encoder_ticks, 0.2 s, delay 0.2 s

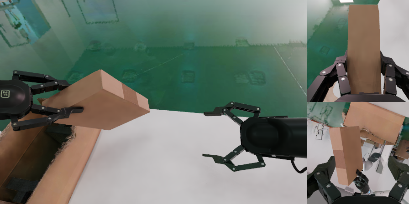R joints 99 -47 -77 53 -33 -76 156, 433 6 346, 7 92 -38, -94 -7 -34, 94. L joints -155 -1 103 -77 47 83 -11, 411 297 448, 58 -62 -53, -81 -48 -33, 51. Camera 229 39 700, 61 24 -76, 25 -96 -11
3173,1518,1174,2646,1677,1185,3822,94,284,2031,3216,1175,2586,2992,1917,51

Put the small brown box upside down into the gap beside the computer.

3178,1522,1176,2634,1679,1170,3818,95,235,1980,3139,1157,2689,3043,1812,10
